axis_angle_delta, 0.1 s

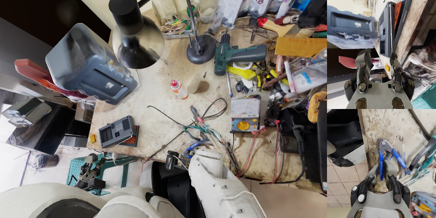R 93 -280 26, 15 30 -94, 90 -45 0, 11. L 220 166 104, 78 -54 -30, -36 -1 -93, 49. Camera 92 -425 723, 34 29 -90, -26 -89 -38

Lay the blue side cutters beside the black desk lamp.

right position: -0.3 -0.1 2.0; rotation: 0.93 -0.30 -0.23 0.1; gripper: 0.0
left position: 0.0 0.0 0.0; gripper: 5.0
